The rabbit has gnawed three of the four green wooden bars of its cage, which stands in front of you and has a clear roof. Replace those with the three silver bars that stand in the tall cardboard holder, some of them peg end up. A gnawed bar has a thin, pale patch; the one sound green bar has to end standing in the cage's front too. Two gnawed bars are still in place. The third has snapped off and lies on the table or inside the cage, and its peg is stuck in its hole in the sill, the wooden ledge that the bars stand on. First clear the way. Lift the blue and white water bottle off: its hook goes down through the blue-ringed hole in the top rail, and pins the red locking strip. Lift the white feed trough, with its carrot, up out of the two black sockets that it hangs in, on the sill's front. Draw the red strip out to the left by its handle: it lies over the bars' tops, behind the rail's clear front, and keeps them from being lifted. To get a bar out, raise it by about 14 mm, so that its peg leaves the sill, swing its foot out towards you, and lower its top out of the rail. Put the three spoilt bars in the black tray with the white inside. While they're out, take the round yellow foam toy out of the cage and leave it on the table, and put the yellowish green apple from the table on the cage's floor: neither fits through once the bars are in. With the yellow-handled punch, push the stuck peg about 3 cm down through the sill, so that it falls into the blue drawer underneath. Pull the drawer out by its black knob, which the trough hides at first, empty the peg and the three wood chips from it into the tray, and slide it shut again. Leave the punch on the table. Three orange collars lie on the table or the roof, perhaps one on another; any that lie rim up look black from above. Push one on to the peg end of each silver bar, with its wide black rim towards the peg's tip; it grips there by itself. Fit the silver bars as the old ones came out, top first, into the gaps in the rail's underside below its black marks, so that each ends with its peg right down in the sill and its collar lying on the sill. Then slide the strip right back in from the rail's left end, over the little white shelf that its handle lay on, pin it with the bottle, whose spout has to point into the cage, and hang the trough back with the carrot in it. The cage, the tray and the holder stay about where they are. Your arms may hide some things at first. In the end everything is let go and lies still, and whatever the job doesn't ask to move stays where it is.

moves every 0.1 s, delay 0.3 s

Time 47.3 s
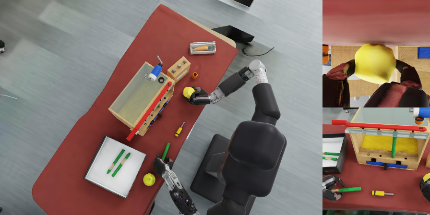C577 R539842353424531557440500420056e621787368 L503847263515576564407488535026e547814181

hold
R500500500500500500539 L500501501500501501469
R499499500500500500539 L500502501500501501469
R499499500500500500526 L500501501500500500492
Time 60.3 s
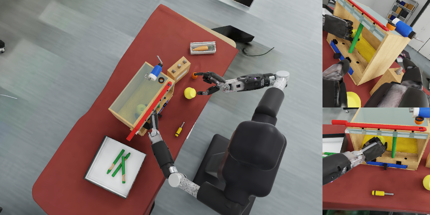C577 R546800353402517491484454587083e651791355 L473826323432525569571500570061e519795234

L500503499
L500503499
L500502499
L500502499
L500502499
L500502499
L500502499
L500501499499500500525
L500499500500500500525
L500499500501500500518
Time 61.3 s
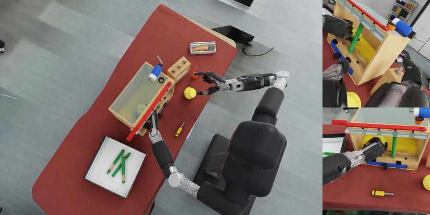C577 R546800353402517491484454587083e651791355 L473826323432525569572500570061e519795234

hold
L506496493
L513492486
L515493481499500500500
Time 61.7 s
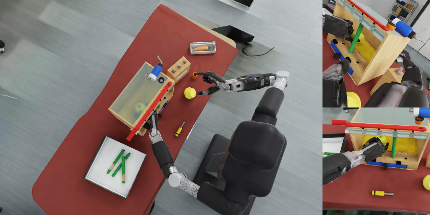C577 R546800353402517491484454587083e651791355 L473826323432525569572500570073e519795233

L517493480
L523495478
L529499476
L534502473501500498500
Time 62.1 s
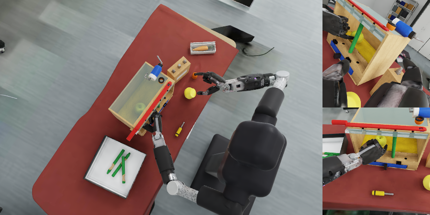C577 R546800353402517491484454587083e651791355 L479823318432526569571500570073e517796223

L536502471502499496500
L529505472508496485500
L523508474514493474500
L518509477514492470500
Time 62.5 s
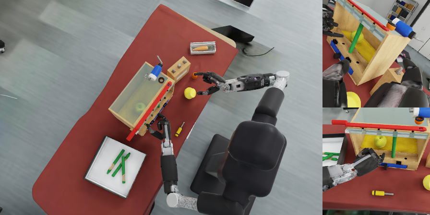C577 R546800353402517491484454587083e651791355 L491822308433526569571498570073e518799210

L517510480513494470500
L516510484511495469500
L516510486509495468500
L516509490508495468500
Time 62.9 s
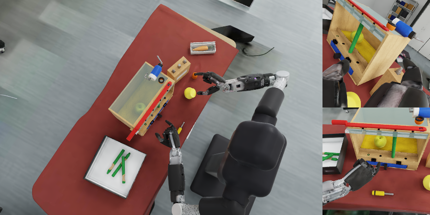C577 R546800353402517491484454587083e651791355 L501826298439539569557461572073e525805199

L516509492507495468500
L515508495505495468500
L515508497502494468500
L514506500501493468500
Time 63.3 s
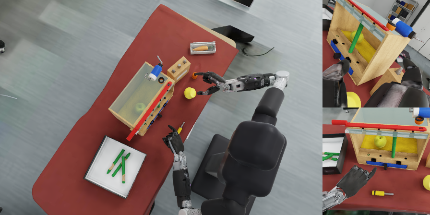C577 R546800353402517491484454587083e651791355 L508830293457556571525432569073e533811193

L513505501500493467500
L512503503498492468500
L511502504497491469500
L511500506497489469500
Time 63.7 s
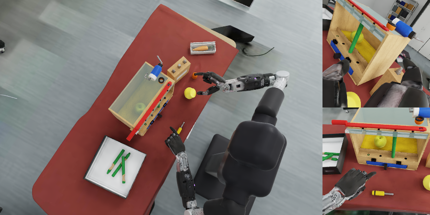C577 R546800353402517491484454587083e651791355 L514834292482570569484429568073e540815194

L510499506496488469500
L510497507495488470500
L509496507495487471500
L508499508494486472500
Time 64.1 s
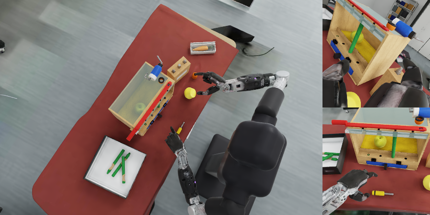C577 R546800353402517491484454587083e651791355 L519835293507577564444451566073e544819199

L508503508493485472500e496500516
L505514508497491484500e498500509
L502525506499498496500
L502518503
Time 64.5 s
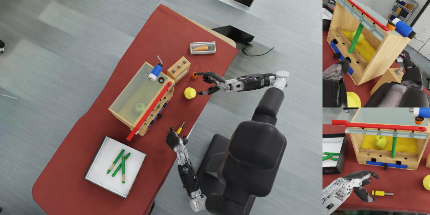C577 R546800353402517491484454587083e651791355 L523836295529575560417488555073e547822206

L502505501
hold
hold
hold
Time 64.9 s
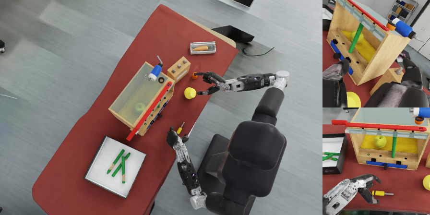C577 R546800353402517491484454587083e651791355 L524842297533573560414497551073e547822208

hold
L500504501500500500460
L501508502500500500460
L501511502500500500482
L501511502
L501510502
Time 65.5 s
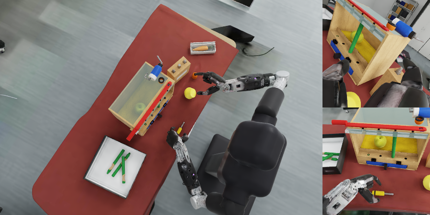C577 R546800353402517491484454587084e651791355 L525843298533573560414497551046e548823209

L501510503
L501506502
L500503500
L500503499
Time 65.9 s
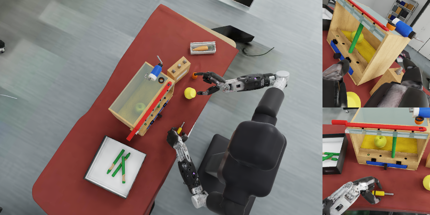C577 R546800353402517491484454587084e651791355 L525847299533573560414496551036e549823210

L500503499
L500503499
L500503499
L500503499
L500503499
L500503499
L500503499
L500503499
L500503499
L500503499
L500503499500500500466
L500504499500500500466
L500502500499500500490
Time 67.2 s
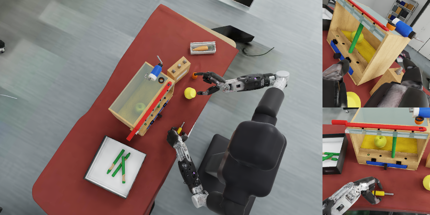C577 R546800353402517491484454587084e651791355 L525848299533573560414496551036e550823210

L500502500499499500490
L500493499499500500490
L500485499
L494478500501504511490
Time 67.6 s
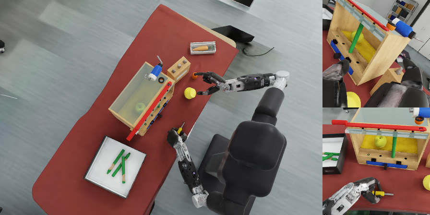C577 R546800353402517491484454587084e651791355 L525848299532573561414496551015e550823210

L490477499501508521490
L487481499501511527490
L485486499501512530490
L485489498501513531490
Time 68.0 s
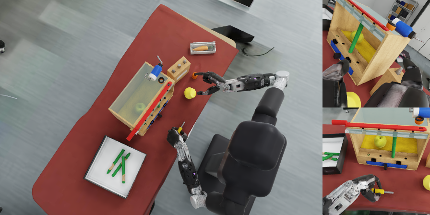C577 R546800353402517491484454587084e651791355 L524842299527576559417487554015e547822209

L486489498501513531490
L486489498501512531490
L485489498501512531490
L485489498501512531490
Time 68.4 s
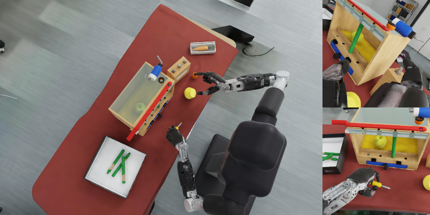C577 R546800353402517491484454587084e651791355 L519836299503581558442454567015e539818205

L485489498501512531490
L485490498500512531490
L485490498500512531490
L485490498501512531490
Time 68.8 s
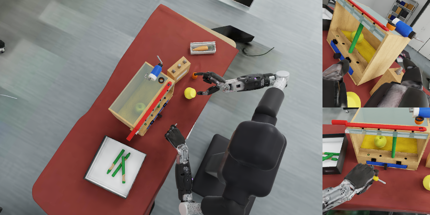C577 R546800353402517491484454587084e651791355 L513831298477575563481433572015e532812201

L484490498500512531490
L484490498500512531490
L484489498501512531490
L484490498501512531490
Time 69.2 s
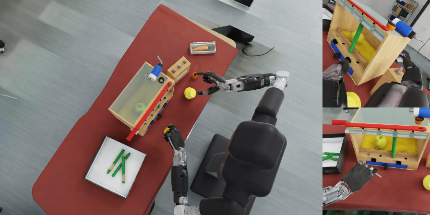C577 R546800353402517491484454587084e651791355 L508827298458558570527434570015e526806198

L483490498500512531490
L483489498500511531490
L483488499501511531490
L481490501501512530490
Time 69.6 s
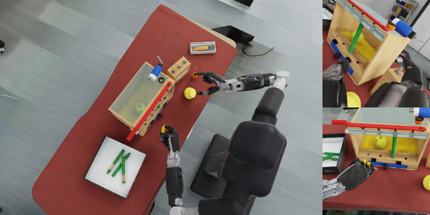C577 R546800353402517491484454587084e651791355 L502823297451534580566455560015e521799197

L477491503501512530490
L475497509501507519490
L476502514500502507490
L487501510
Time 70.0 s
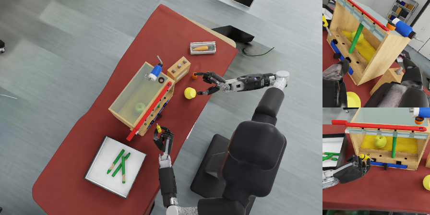C577 R546800353402517491484454587084e651791355 L495819298456511589589490545015e516794199

L495498504
L499498501
L499498500
L499498500
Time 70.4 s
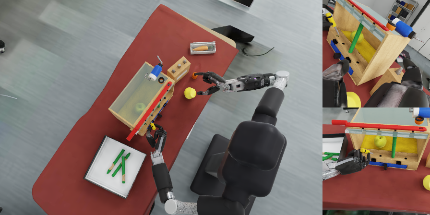C577 R546800353402517491484454587084e651791355 L488819301459506591591500541015e514793205

L499498500
L498499500
L498499500
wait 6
L499499501497492496490
L497499501493484493490
L498500500492483492490
L497501500492483492490
L497501501492482491490
L497499502493482491490
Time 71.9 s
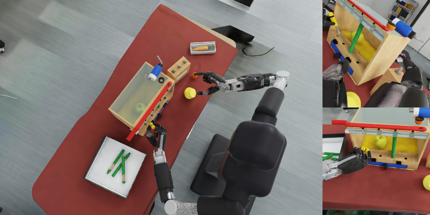C577 R546800353402517491484454587084e651791355 L487818302446515583584497555015e514792204

L498498503493483492490
L498498503492483492490
L497499504492483491490
L495500505493483490490
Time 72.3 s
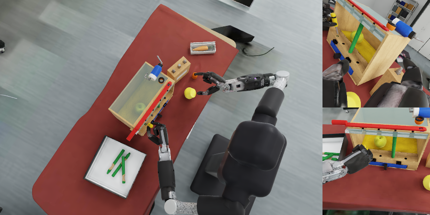C577 R546800353402517491484454587084e651791355 L485819302429532562565495576015e514792206

L494501506496490494490
L494502506498497497490
L495504503498499497490
L497504502498500497490
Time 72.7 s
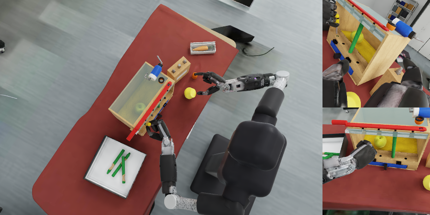C577 R546800353402517491484454587084e651791355 L483819303421548540544497590015e514793211

L498505501
L499505501499500498490
L499505500498500497490
L499505500498500497490
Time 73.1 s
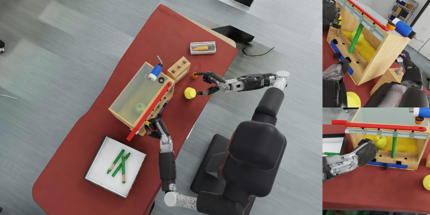C577 R546800353402517491484454587084e651791355 L481821304423552537542498591015e514793214

L499505501498500497490
L499506501498500497490
L499503500
hold
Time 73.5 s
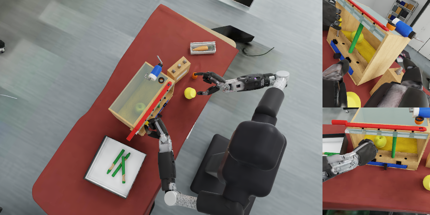C577 R546800353402517491484454587084e651791355 L480823305425556536542498591015e514793214

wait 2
L499505500499500497490
L497508501497500494490
L498510501497500495490
L499511501
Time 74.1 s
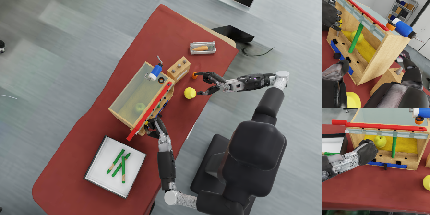C577 R546800353402517491484454587084e651791355 L480824305427558535542498591015e514794215

L500512501
L500513500
L501508499
L501503499
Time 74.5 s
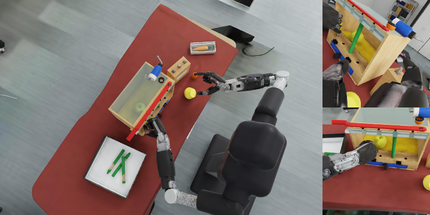C577 R546800353402517491484454587084e651791355 L479828305430563534542498591015e515794217

hold
hold
L501493500
L501485500
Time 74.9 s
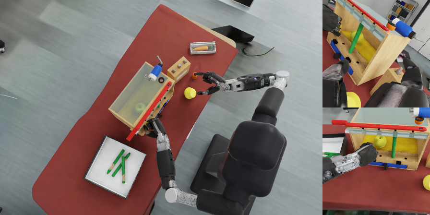C577 R546800353402517491484454587084e651791355 L479830305430563533542498591015e515795217

L502482499502500504490
L503483498505500509490
L505484497505500510490
L506484496504500510490
L517487487503500508490
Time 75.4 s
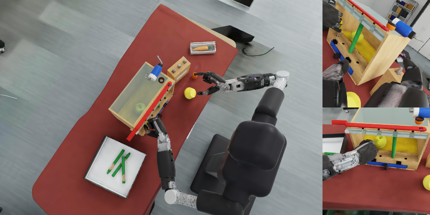C577 R546800353402517491484454587084e651791355 L480824305427559535542498591015e514793215

L527491479503499505490
L523499471506493493490
L516506465510488482490
L507511465512485477490
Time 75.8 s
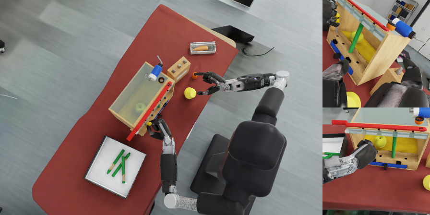C577 R546800353402517491484454587084e651791355 L485818302420547538542498591015e514793210

L501513467512483474490
L499513468512483473490
L499513469512483473490
L499514468511483473490
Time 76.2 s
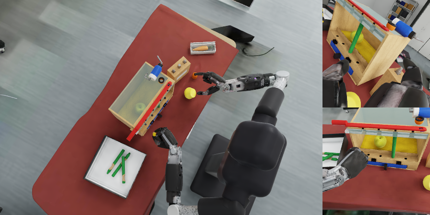C577 R546800353402517491484454587084e651791355 L491820289428562533522475594015e519798198

L499514468512483473490
L499513468512483473490
L499513469512483473490
L499513469512483473490
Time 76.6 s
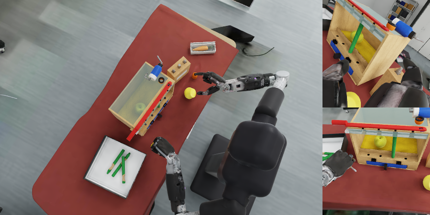C577 R546800353402517491484454587084e651791355 L491825276450581531484456589015e526803189

L500514468512483473490
L500514468512483473490
L500514469512483473490
L499514469512483473490
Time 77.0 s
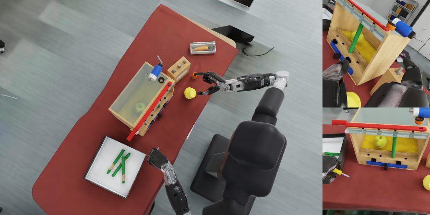C577 R546800353402517491484454587084e651791355 L490830264477590538446456571015e536807182

L500514469512483473490e516500488
L500516469511483473490e513498488
L498518468510484474490
L499523479507490484490
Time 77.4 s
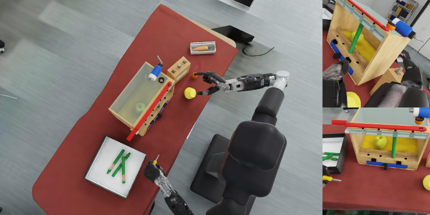C577 R546800353402517491484454587084e651791355 L490835251503585553416473547015e545810178

L501526491503496494490
L501520498501498497490e499498499
L500514500e495496497
L499506499
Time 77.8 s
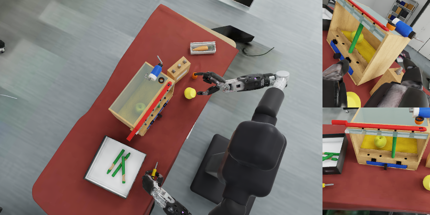C577 R546800353402517491484454587084e651791355 L490844241516575565404495529015e549810175

hold
hold
hold
hold
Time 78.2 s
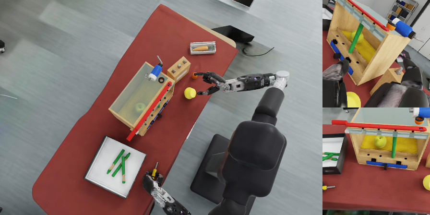C577 R546800353402517491484454587084e651791355 L490848241516574566404496527015e549810175

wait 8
L501501500500500500524
L501500500500500500524
L501500500500500500512
L500499501500500500505
L499489498
L499479495
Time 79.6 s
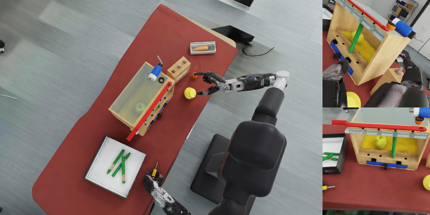C577 R546800353402517491484454587084e651791355 L490848241516574565404496528025e549810175

L498472498499503504500
L500471502498505508500e490482487
L503480519495512517500e484485494
L506491534492518524500
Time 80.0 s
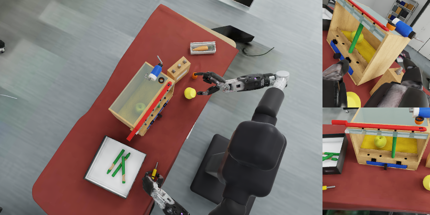C577 R546800353402517491484454587084e651791355 L490843240516575564404496528026e548808173

L509494542492521525500
L509494542492521526500
L509495542492520526500
L510495543492520525500
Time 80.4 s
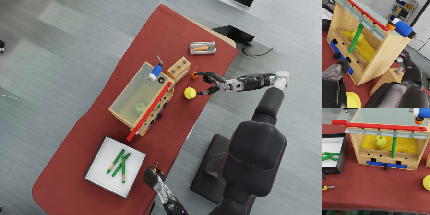C577 R546800353402517491484454587084e651791355 L492838248507584554415476547026e542804172

L510495543492520525500
L509495543492520526500
L509495542492520526500
L510495542492520525500
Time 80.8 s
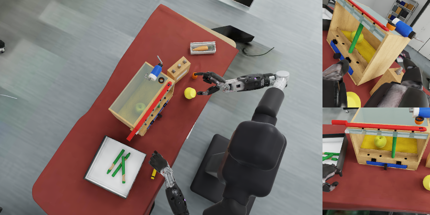C577 R546800353402517491484454587084e651791355 L495838265488590542446458573026e533803180

L510495543492521525500
L510495543492521525500
L510496542492520525500
L510496542491520525500
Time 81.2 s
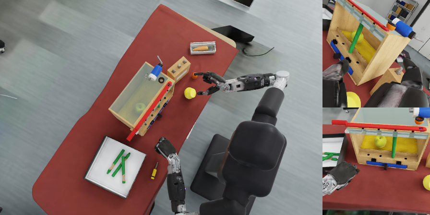C577 R546800353402517491484454587084e651791355 L499837281465586537488457589026e525802192

L511496542491520525500
L511495543492520526500
L509498543492519524500
L506501543492518523500
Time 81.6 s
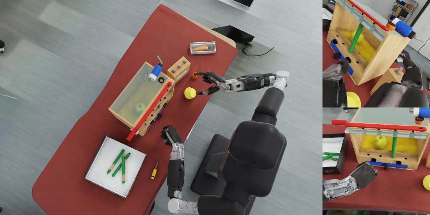C577 R546800353402517491484454587084e651791355 L503837297445574539529473592026e518799207

L497509532496511514500
L490515521499505504500
L493510510
L500501505
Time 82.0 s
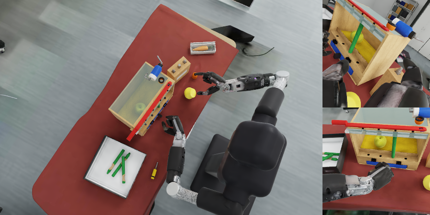C577 R546800353402517491484454587084e651791355 L504839313433559546556499583026e517796222

L502498503
L502498502
L502498502
L502498502
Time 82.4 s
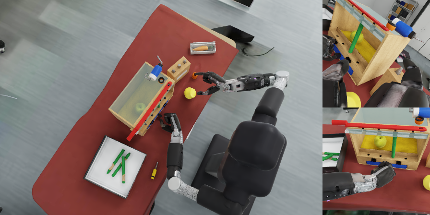C577 R546800353402517491484454587084e651791355 L502842317433558547558501581026e518797227

L502498502
L502498502
L502498502
L502498502
L502498501
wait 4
